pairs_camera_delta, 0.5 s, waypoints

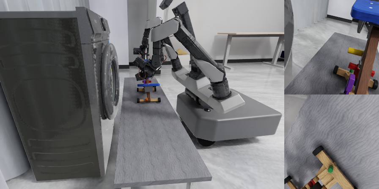R 21 -207 1341, -2 99 -12, 61 11 78, 59. L 2 -105 1044, -22 15 96, 92 -30 26, 59. Camera 770, -1 -93 -37

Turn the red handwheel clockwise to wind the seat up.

R: position x=+7 y=-41 z=+56 rotation rx=+18.1 ry=-33.2 rz=-1.8 grip=+1 | L: position x=+11 y=+44 z=-123 rotation rx=-17.5 ry=-13.3 rz=-21.0 grip=+1
